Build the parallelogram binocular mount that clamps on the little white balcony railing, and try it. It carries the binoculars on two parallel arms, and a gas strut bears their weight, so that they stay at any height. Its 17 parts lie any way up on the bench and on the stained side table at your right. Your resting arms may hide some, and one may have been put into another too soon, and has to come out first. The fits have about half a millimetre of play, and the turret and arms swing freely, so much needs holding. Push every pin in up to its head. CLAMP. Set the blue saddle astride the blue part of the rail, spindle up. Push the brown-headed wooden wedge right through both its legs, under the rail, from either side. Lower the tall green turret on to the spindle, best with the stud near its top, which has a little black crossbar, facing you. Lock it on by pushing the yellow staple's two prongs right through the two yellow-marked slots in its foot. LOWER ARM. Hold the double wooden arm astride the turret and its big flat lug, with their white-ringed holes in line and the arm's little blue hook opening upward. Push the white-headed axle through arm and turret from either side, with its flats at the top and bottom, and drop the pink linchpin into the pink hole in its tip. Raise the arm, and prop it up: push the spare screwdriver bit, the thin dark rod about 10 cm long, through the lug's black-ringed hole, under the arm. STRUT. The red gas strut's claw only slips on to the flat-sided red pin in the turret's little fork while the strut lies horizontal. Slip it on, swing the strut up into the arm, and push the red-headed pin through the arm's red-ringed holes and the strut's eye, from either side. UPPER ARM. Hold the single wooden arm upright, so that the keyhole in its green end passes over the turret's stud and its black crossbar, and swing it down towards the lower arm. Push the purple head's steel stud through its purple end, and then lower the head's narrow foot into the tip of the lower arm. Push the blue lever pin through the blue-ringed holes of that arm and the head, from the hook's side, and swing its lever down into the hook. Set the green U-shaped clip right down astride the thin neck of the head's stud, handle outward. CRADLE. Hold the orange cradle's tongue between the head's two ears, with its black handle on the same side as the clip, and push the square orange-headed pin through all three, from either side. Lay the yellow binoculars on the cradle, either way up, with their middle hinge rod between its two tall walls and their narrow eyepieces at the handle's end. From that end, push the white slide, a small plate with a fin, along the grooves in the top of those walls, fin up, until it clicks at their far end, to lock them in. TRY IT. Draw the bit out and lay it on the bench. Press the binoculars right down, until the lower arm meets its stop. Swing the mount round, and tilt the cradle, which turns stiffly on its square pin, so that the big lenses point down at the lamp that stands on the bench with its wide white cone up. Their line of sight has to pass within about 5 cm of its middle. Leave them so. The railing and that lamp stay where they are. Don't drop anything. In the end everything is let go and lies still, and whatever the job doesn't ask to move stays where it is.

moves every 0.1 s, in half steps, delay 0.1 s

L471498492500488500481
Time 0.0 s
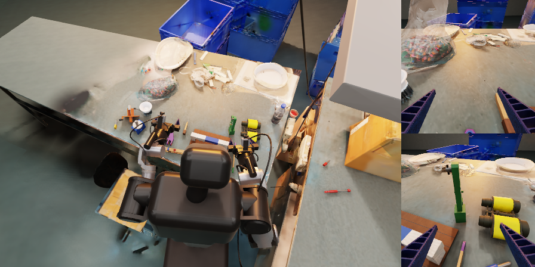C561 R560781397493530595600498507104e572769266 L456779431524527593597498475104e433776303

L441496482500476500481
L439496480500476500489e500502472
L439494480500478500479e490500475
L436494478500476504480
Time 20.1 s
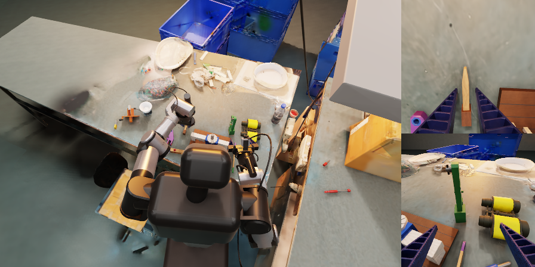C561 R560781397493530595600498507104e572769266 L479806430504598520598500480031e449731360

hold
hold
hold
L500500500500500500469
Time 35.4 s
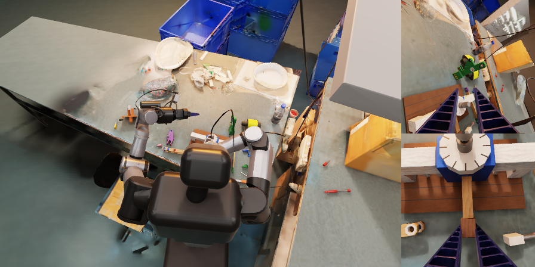C561 R513800375515586548596500471022e562711355 L499754419586537535550423460028e421755341

R510496527
R508498530
R508500530
R510498531
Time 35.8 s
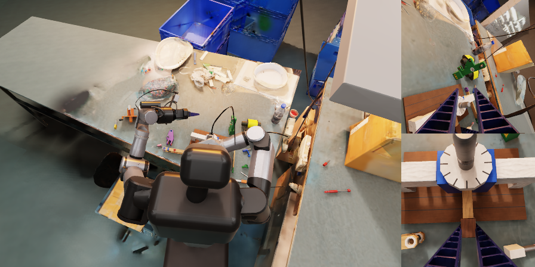C561 R515800381515586548596499472022e564710355 L499754419586537535550423460028e421755341

R510498529
R508498526
R505500518
R505500516
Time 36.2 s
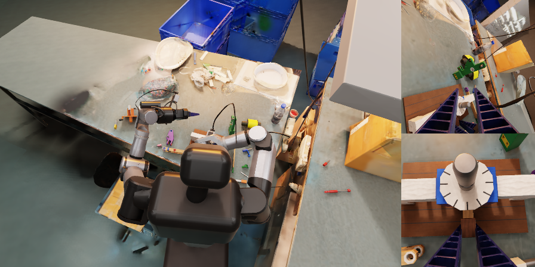C561 R517800386515586548596499471022e565710354 L499754419586537535550423460028e421755341

R505500516
R505500514
R505500514
R505500514e508510497
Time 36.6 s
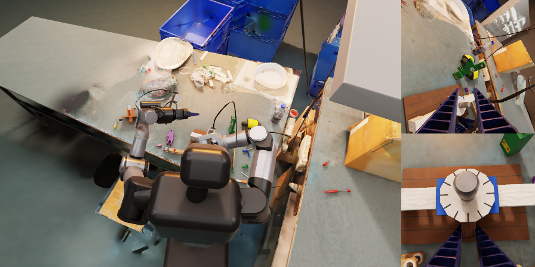C561 R517800389515586548596500471022e566709354 L499754419586537535550423460028e421755341

R503498512e508510497
R502498506500502500514
R502500502500502500509
hold
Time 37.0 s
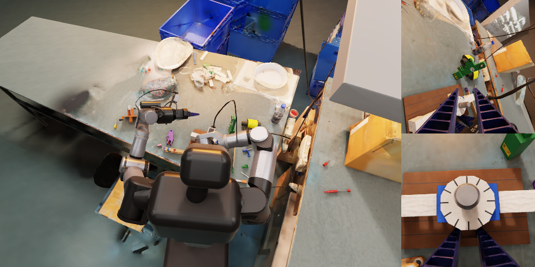C561 R518800391515586548596500471030e567710354 L499754419586537535550423460028e421755341

hold
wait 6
R495470484500500500505
R490440469500500500505
R504424466500490502505
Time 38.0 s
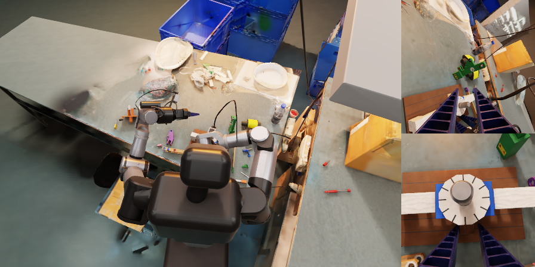C561 R518796389516586548595499470034e568708354 L499754419586537535550423460028e421755341

R528426466500484502500
R556428470500478500500
R566430472500472500500e605458449
R566448498500476500495e597474446
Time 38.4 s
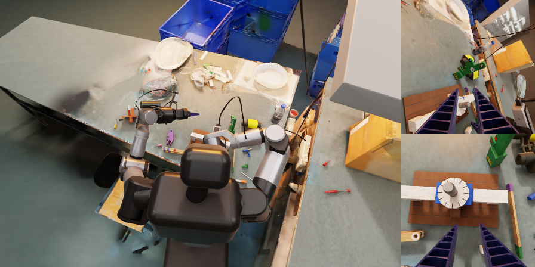C561 R526781383510587549598499482037e580699349 L499754419586537535550423460028e421755341

R555468518500480502495
R541480521500488502500
R532490534500492500500
R531498552498490500500
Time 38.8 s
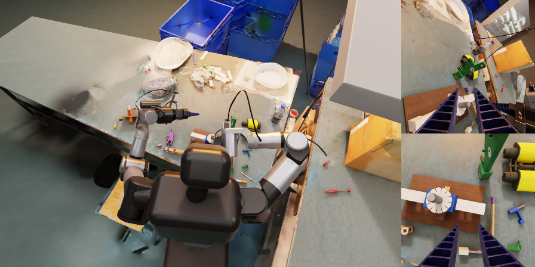C561 R537774386503586550600499495033e595695340 L499754419586537535550423460028e421755341

R538500562500492502500
R524502536
R524504534498496500500
R527502550498490500500
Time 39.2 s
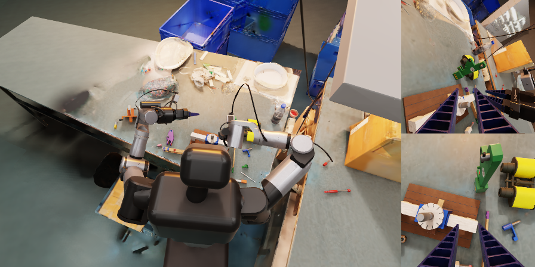C561 R542774396500586550600500501033e599695336 L499754419586537535550423460028e421755341

R538500558500494500500
R524502534e508514495
R520502529500496502500e506514498
R516500531500494502500
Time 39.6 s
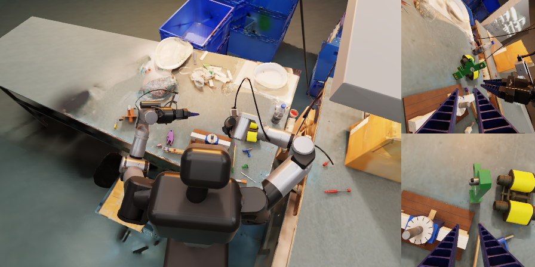C561 R548774405497587550600499507033e600696336 L499754419586537535550423460028e421755341

R518500529500498500500
R512500523500496500500
R507502518
R507500514
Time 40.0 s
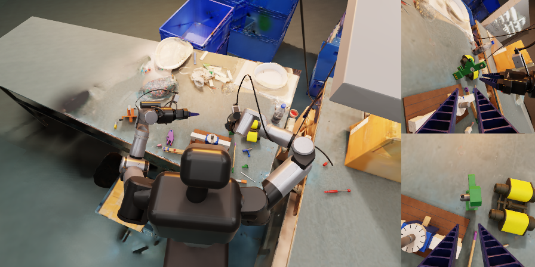C561 R551774410496587550600499510033e600697336 L499754419586537535550423460028e421755341

R503500512500498502500
R503500514
R505502514500496500500
R503500512
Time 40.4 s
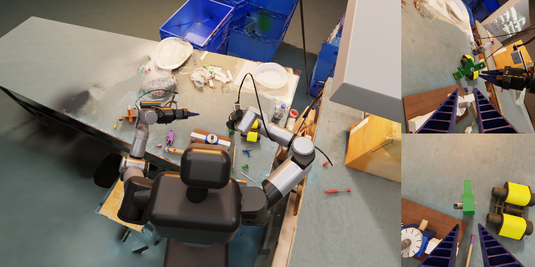C561 R553774413495587550599500511033e600697336 L499754419586537535550423460028e421755341

R498500506
hold
R496500500
hold
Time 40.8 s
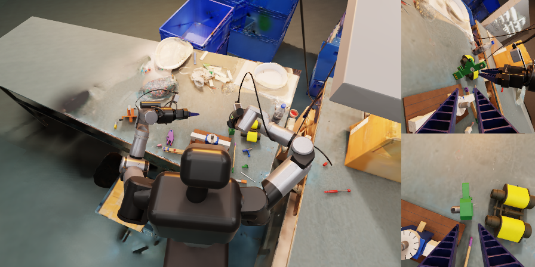C561 R554774414495587550599499511033e600698336 L499754419586537535550423460028e421755341

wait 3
R497524510
R495544516
R499550512
R501536512
R501528512
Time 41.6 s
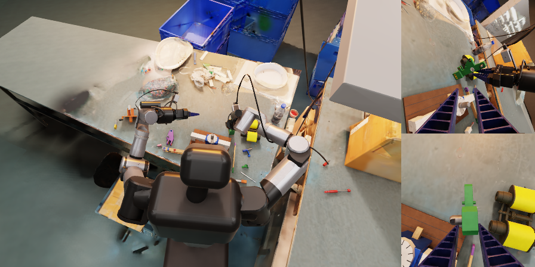C561 R552781417494587550599500512033e598701338 L499754419586537535550423460028e421755341

R501524510
R503522508
R503518508
R502516506
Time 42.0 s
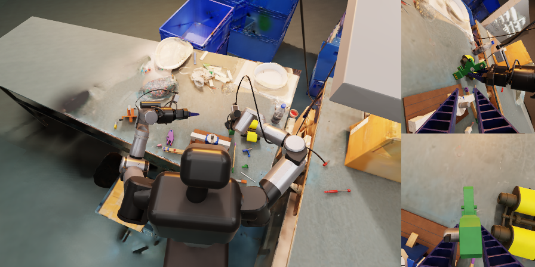C561 R552786419494587550599500512033e596704340 L499754419586537535550423460028e421755341

R500510504
R500510504
R500512506
R502514504
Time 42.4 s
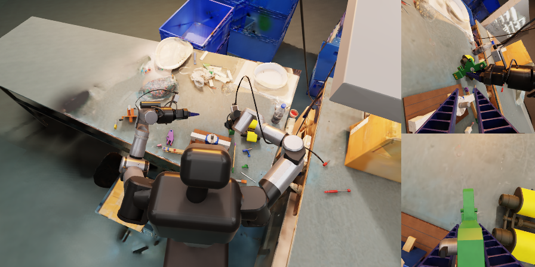C561 R552788421494587550599500512033e595705341 L499754419586537535550423460028e421755341

R502508502
hold
hold
hold
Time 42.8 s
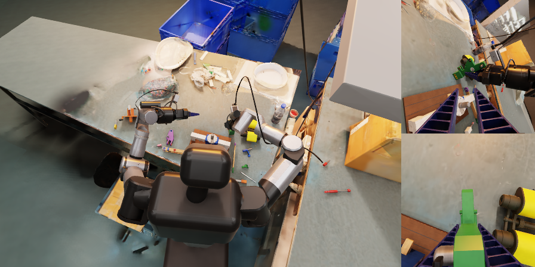C561 R552789421494587550599500512033e595706341 L499754419586537535550423460028e421755341

R500502500498502500467
R500502500498502500467
R502500500500500498481
R500498500500500500487
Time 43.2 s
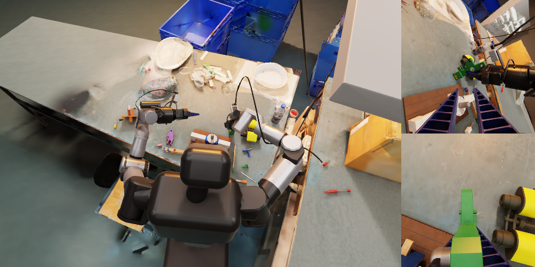C561 R552789421495587549599500511014e594706341 L499754419586537535550423460028e421755341

R500498498500500500486
R500500498500500500487
R500476500
R502454502
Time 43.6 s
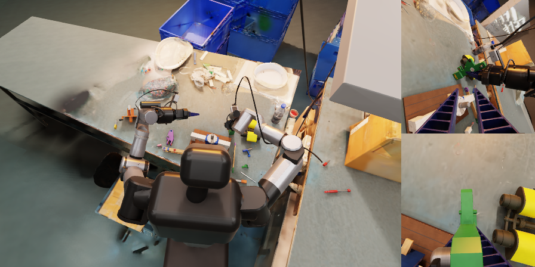C561 R552789420495587549599500511014e595705341 L499754419586537535550423460028e421755341

R498440506
R498440504
R498464502
R498486504
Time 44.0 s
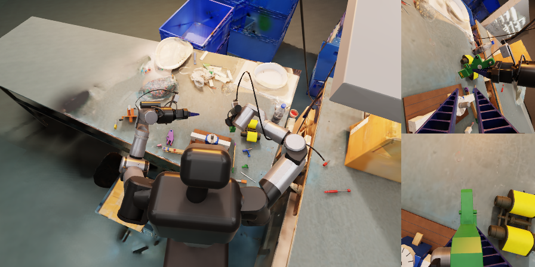C561 R552779421495587549599500511014e595701340 L499754419586537535550423460028e421755341

hold
hold
R475466484500488500490
R452432467500474500490
R438410468502470502490
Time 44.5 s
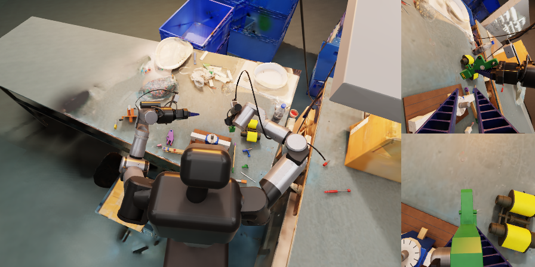C561 R549775418492587548599500517014e596699340 L499754419586537535550423460028e421755341

R440414466502470502490
R438422464502468502490
R435430462502468502490
R435456462502470502490
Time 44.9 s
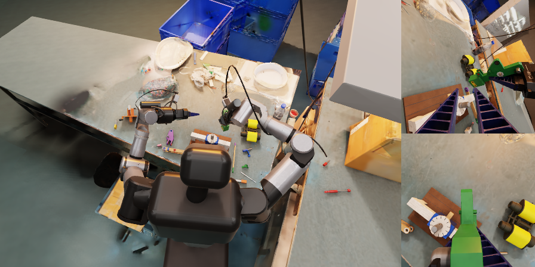C561 R536758410480587545592501539014e596692338 L499754419586537535550423460028e421755341

R441478464502470502490e496506504
R454492471502476500490e498512506
R460496475500482502490
R465500478500482502490
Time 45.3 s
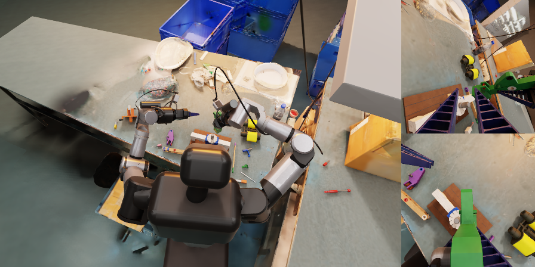C561 R526754404472587541583500556014e595692339 L499754419586537535550423460028e421755341

R467500480500484502490
R471500484500488500490
R479500487500490500490
R488504493
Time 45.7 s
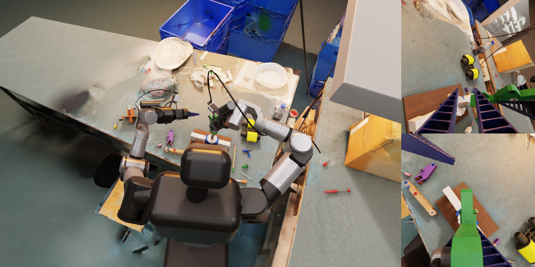C561 R520754400468587538577501564014e594692339 L499754419586537535550423460028e421755341

R494510498
R496514500
R498516498
R498516498
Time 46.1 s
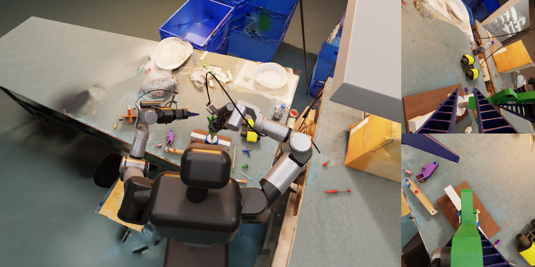C561 R519756399467587538576500565014e594693340 L499754419586537535550423460028e421755341

R496512500
R496506500
hold
hold
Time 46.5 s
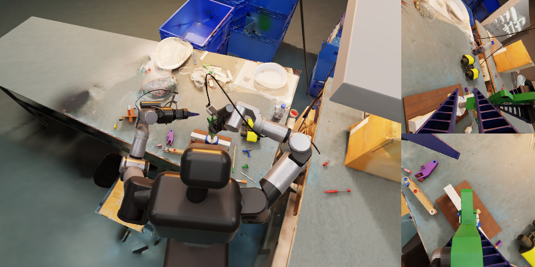C561 R519758399467587537576501565014e594694340 L499754419586537535550423460028e421755341

hold
R500502500
R502504500
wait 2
R502504502
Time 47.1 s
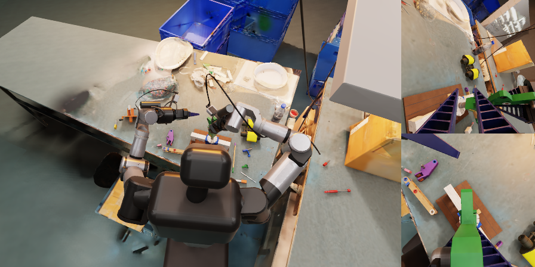C561 R519758399467587537576501565014e594694340 L499754419586537535550423460028e421755341

R502510502
R502514500
R500514498
R498508498
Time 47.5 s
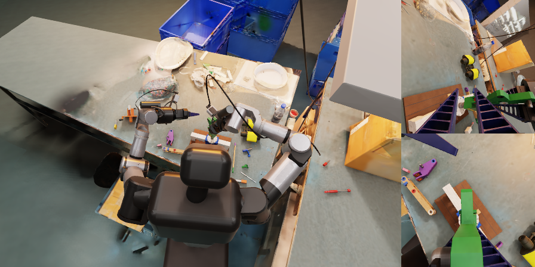C561 R519760399467587538576501565014e595695340 L499754419586537535550423460028e421755341

R498502500
hold
hold
R500514500
R500524500
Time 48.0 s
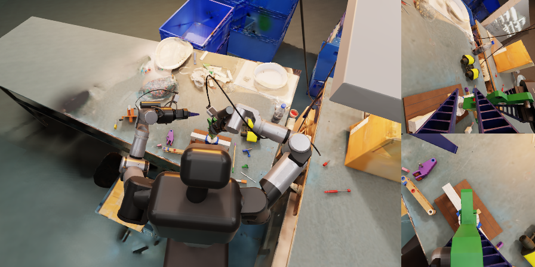C561 R519761399467587538576501565014e595695340 L499754419586537535550423460028e421755341

R498522498
R498516500
R500516500
R500516500
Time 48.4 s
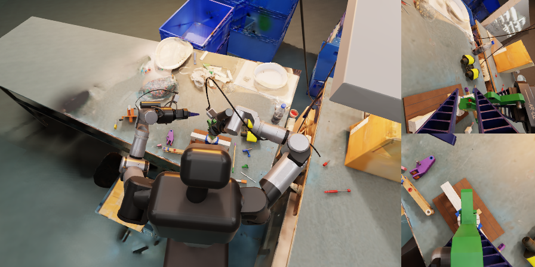C561 R519765399467587538576501565014e595697340 L499754419586537535550423460028e421755341

R500516500
R500510500
R500510500
R500514500
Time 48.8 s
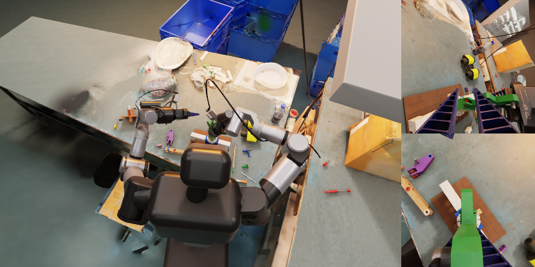C561 R519768399467587537576501565014e595698340 L499754419586537535550423460028e421755341

R500512500
R500504500
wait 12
R500504500500500500518 L470508500500496504500
R500504500500500500518 L442516500501492510500
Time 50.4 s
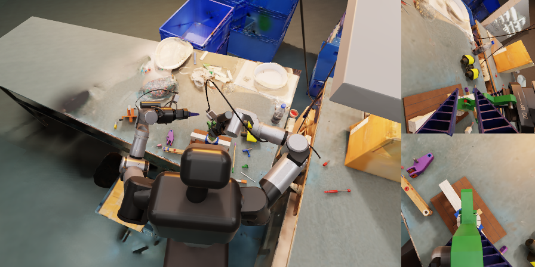C561 R519769400467586538576501565015e595699340 L498754419586538535550423460028e420755341

R500502498500500500514 L430520501503492514500
L458512499503496508500
L458512499501494508500
L442516498501494512500
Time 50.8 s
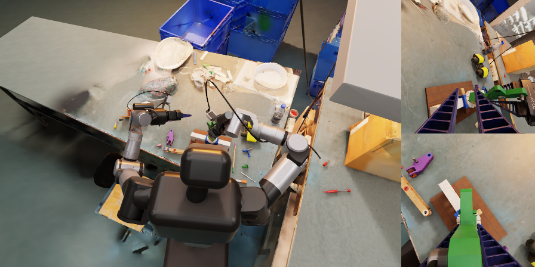C561 R519769399467586538576501565030e595699340 L486758419581543540557427462028e414754338

L428520501503492514500
L458512499503494508500
R508484493 L458512499501494508500
R513468487 L442516498501494510500
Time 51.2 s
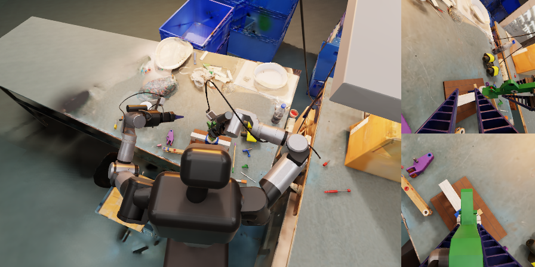C561 R519769399467586538576501565030e595699340 L475761419575549544565433464028e408754334

R515460485 L428520499503492514500
R507476491 L458512499501496508500
R509476491 L458512499501496508500
R513466485 L442518500501492512500
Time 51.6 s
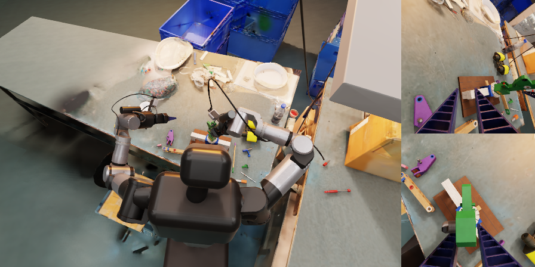C561 R522763397466586538576501565030e598696337 L464764419570554547571438466028e404753331

R515458485 L428522499503490514500
R509474491 L458512497503496508500
R504492498 L458512499501496508500
L442516500501494512500
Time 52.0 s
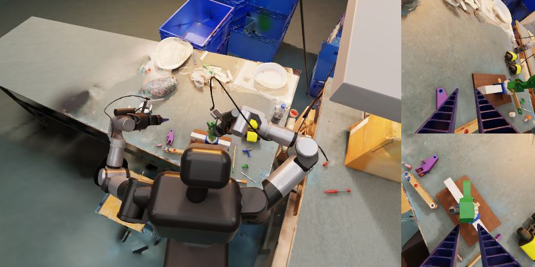C561 R524758394466586538576501565030e600693335 L453767419563558551577444469028e400752327

L428520499501490514500
L456514499501494508500
L456512499503494508500
L440516500503492510500
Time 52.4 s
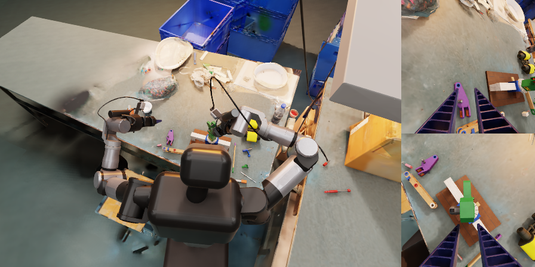C561 R524758394466586538576501565030e600693335 L442770419556562555582450472028e396751324

L428520499501492512500
L456512501501494508500
L456512501501494508500
L442516500503494510500
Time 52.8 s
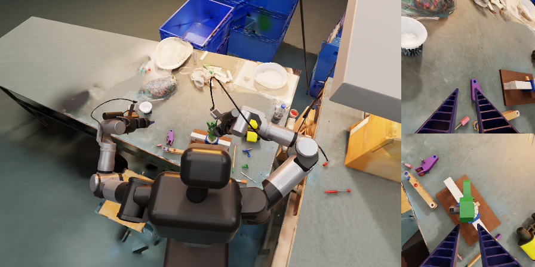C561 R524758394467586538576501565030e600693335 L431774418549566558587457476028e393750320

L426520501503490514500
L454514499501494508500
L458512499501494508500
L440518500501492510500
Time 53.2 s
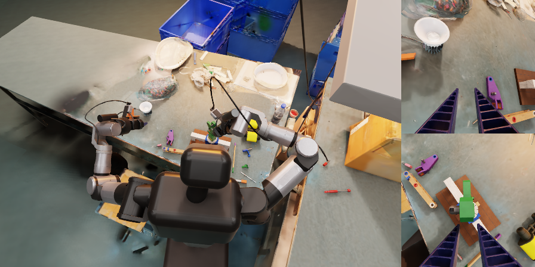C561 R524758394467586538576501565030e600693335 L419777418541568561591464479028e391749317

L428520499501492512500
L454512499501494508500
L456512499503494508500
L440518500503492512500
